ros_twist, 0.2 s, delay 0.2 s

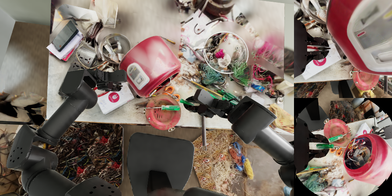R 374 -36 122, 17 49 -85, 95 -32 0, 20. L 421 331 85, 10 -30 -95, -98 -18 -5, 14. Camera 228 148 975, 17 2 -99, 14 -99 0

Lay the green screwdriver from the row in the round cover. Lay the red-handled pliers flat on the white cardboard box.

right_twist: {linear: {x: -0.113, y: 0.089, z: -0.038}, angular: {x: -0.03, y: 0.04, z: 0.28}}
right_gripper: {position: 0.000}
left_twist: {linear: {x: -0.052, y: -0.043, z: -0.001}, angular: {x: 0.00, y: 0.01, z: 0.20}}
left_gripper: {position: 0.000}
